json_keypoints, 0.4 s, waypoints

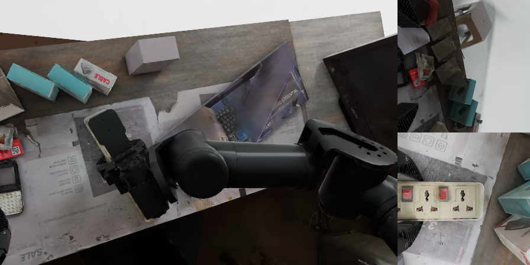R 277 80 19, 17 5 -98, 32 -95 1, 57. L 267 348 152, 79 -19 -58, -25 -97 -2, 105. Camera 332 126 732, -6 -33 -94, -20 -92 33
{"right": {"points": [255.8, 73.9, 137.5, 264.3, 116.2, 19.1, 288.8, 43.5, 19.8]}, "left": {"points": [172.6, 370.8, 222.2, 251.4, 287.0, 150.9, 283.1, 408.1, 153.4]}}

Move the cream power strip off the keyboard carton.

{"right": {"points": [256.3, 74.5, 136.3, 261.6, 129.5, 17.9, 294.5, 31.7, 19.0]}}
